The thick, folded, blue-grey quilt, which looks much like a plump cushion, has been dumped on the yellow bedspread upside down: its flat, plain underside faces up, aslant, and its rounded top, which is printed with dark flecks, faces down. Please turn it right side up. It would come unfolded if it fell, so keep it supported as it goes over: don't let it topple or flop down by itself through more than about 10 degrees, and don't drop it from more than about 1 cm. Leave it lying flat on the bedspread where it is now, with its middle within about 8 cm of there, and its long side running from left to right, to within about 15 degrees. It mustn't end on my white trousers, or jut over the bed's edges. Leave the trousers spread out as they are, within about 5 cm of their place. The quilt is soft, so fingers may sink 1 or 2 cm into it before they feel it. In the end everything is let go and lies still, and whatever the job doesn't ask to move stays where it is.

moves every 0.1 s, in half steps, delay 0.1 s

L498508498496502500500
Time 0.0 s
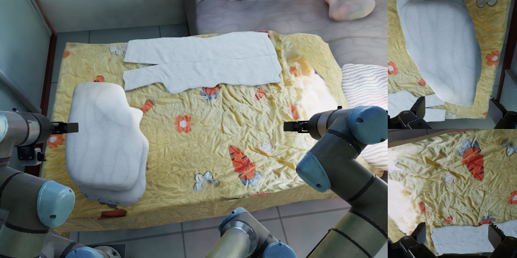C562 R589680349500589545400500500088 L407678346499587548400500498088

L493530492486504501500
L485562485470508498500
L476590474455512493500
L469608462447514484500
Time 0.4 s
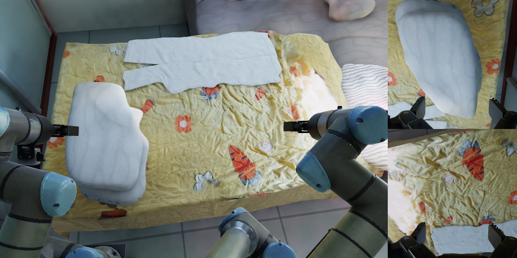C562 R589680349500589545400500500088 L405686344501593537400501502088

L469614450442514474500
L470610442441512460500
L474598440446506446500
L476580445457498431500
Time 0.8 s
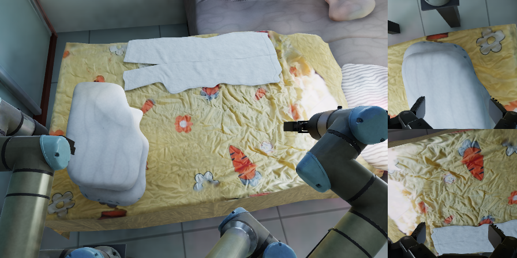C562 R589680349500589545400500500088 L400706335522598501403522507088

L475560458469488424500
L470542474481480423500
L463528488491474428500
L458518501502468436500
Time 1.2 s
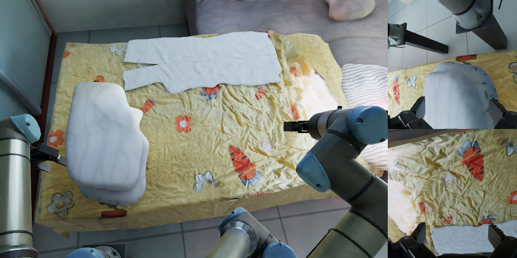C562 R589680349500589545400500500088 L395717328564576487423564492088

L454512507506468447500
L461508509507472461500
L472504508504482478500
L486500505501492490500
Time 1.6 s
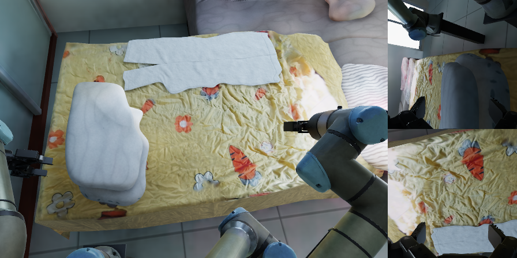C562 R589680349500589545400500500088 L388719328585552503449584483088

L496498502
hold
hold
hold
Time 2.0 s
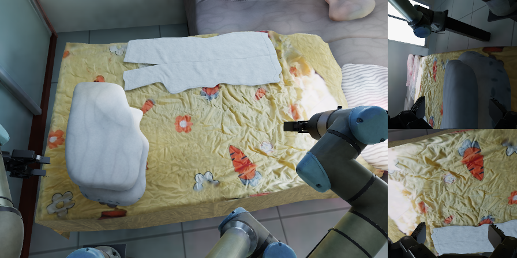C562 R589680349500589545400500500088 L387719329587549505452586482088

L502510500502498496500
L504522500503498490500
L506530502503498488500
L510530501501498486500
L514526501501498488500
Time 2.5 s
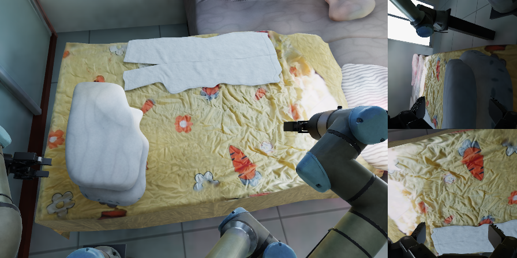C562 R589680349500589545400500500088 L387723329589544507457589483088

L516526501501498488500
L518524503501500492500
L520524503501500492500
L522520502
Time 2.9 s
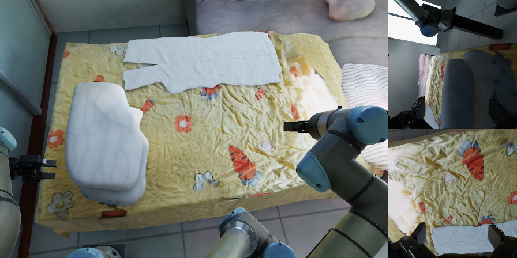C562 R589680349500589545400500500088 L390727329592538508463591483088

L524518502
L526516504500500498500
L528514504
L528512504
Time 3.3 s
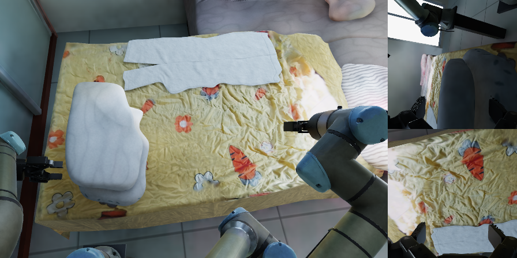C562 R589680349500589545400500500088 L395731330593536508465592483088

L530510502
L528510502
L528510502
L518506503
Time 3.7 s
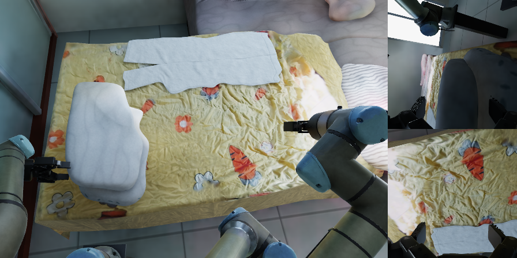C562 R589680349500589545400500500088 L400733330593536508466592483088

L518504503
L516506503
L520508501
L516506501
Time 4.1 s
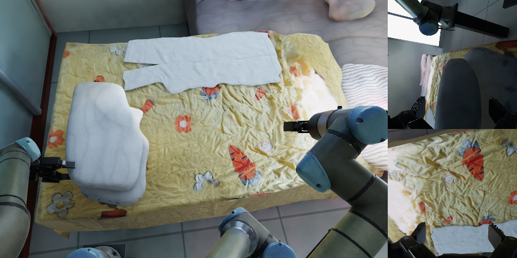C562 R589680349500589545400500500088 L403734330593536508466592483088

L516504501
L516504503
L514504501
L512504501
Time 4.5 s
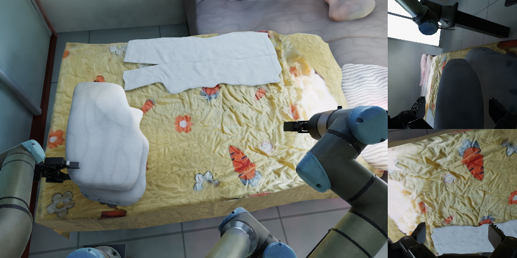C562 R589680349500589545400500500088 L406735331593536508466592483088

L510504501
L512504501
L510504501
L510502501
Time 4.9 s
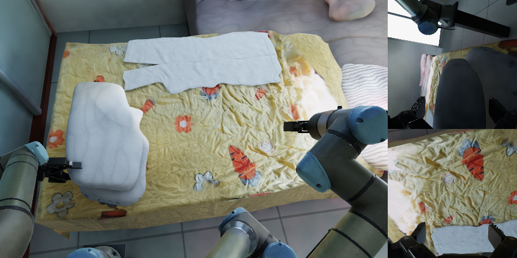C562 R589680349500589545400500500088 L408736331593536508466592483088

L508502501
L506502502
L504502502
L506502502
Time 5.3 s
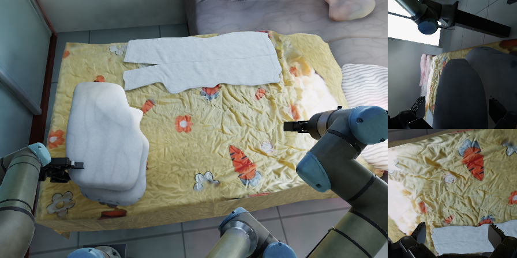C562 R589680349500589545400500500088 L409736331593536508466592483088

L506502500
L506502500
L506502500
L506502502
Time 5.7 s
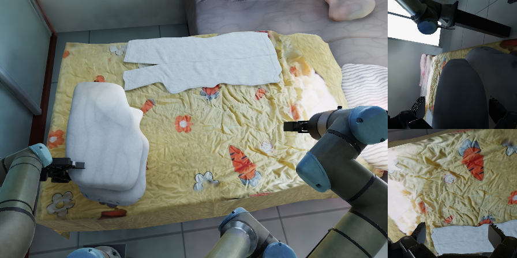C562 R589680349500589545400500500088 L410737331593536508466592483088

L506500502
L506500502
L506502500
L506502500
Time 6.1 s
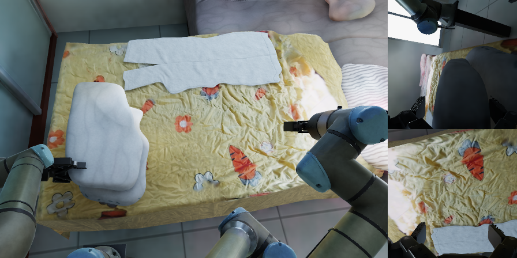C562 R589680349500589545400500500088 L411737331593536508466592483088

L506502500
L504500502
L502500502500500500460
L500500500500500500460
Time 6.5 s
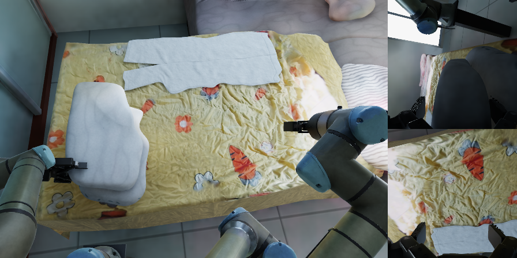C562 R589680349500589545400500500088 L412738331593536508466592483087

L500500500500500500460
L500500500500500500460
L500500500500500500460
L500500500500500500460
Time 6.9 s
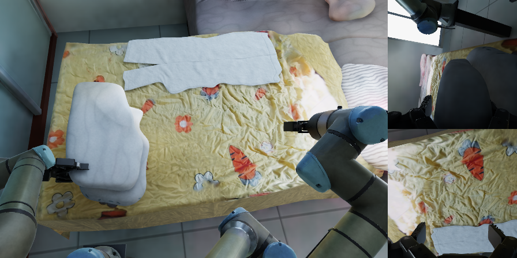C562 R589680349500589545400500500088 L412737331593536508466592483072

hold
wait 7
R492508505497508508500 L490500495500504500490
R485516509495514518500 L479498489500510500490
R479522513492518525500 L469500484500514500490
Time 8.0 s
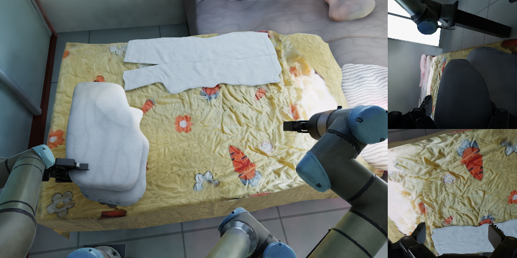C562 R588681349499589545400497503088 L411737331593536507465592484072

R479522513492516527500 L469500486500514500490
R479522515490516527500 L469500488500514500490
R479522513490516527500 L469498488498514500490
R481520515488516525500 L469498490498514500490
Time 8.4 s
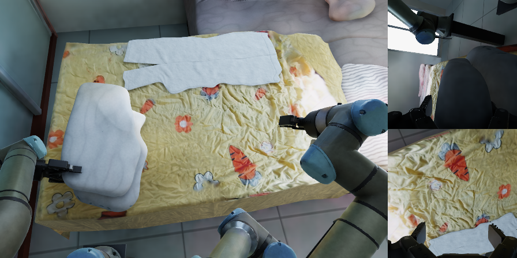C562 R584685352488591540403481514088 L406737328593536498464592487072

R479522513488516525500 L467500490498514498490
R479522513486518525500 L467500492500516498490
R479522513486518525500 L467500492500516500490
R479520513486518523500 L468500494500516500490
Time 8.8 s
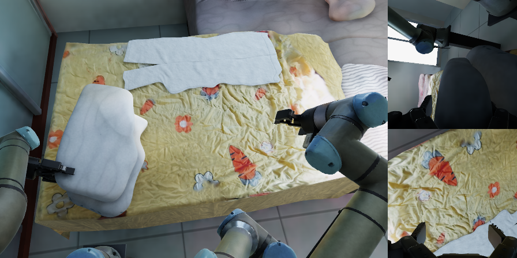C562 R581689354478591535409467527088 L400737326593535489464593490071

R479520513486516523500 L468500498500514500490
R479520513484516523500 L466500500500516500490
R479520513484516523500 L466500500500516500490
R479522513484518523500 L466500502498516500490
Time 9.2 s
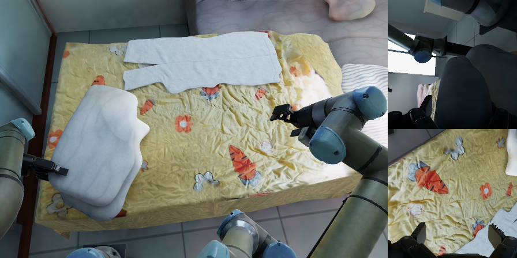C562 R577693356467590529419458540088 L394737326591535480463593493071

R479522513481518521500 L468500502498516500490
R479522513481518521500 L468500506498516500490
R479520513479518521500 L468500506500518500490
R479520513479518521500 L469500510500516498490
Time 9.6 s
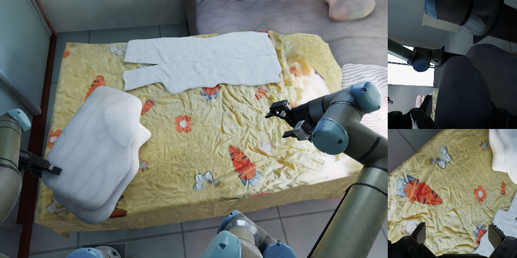C562 R573697359458588523430453554088 L388737327589535470462592496071

R479520513479516521500 L469500510500518500490
R477520514479516519500 L471498514500516500490
R479520513479518519500 L471498514500518500490
R479520513477518518500 L473500518498516498490
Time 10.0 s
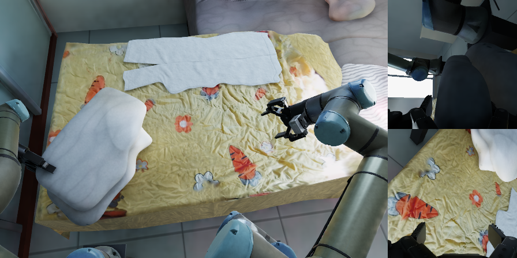C562 R569701361449584516443453567088 L382736329585535461462592501071

R479520513477518518500 L473500520498518498490
R479520513475516518500 L475500522500518500490
R479520513475516518500 L475500520500518500490
R479520513475516518500 L479500521500518500490
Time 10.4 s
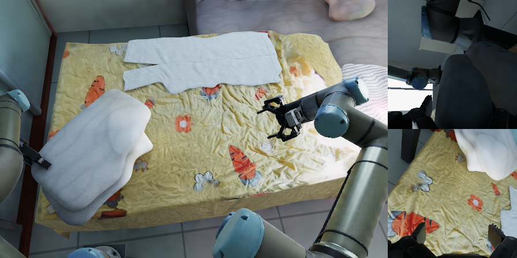C562 R565705363441580510457458580088 L378736332580534451463593504071

R477522514475518518500 L480500523498518500490
R479522513475518516500 L482500527500518500490
R479520513473516516500 L482500527500516500490
R479520513473516516500 L484502529500516500490
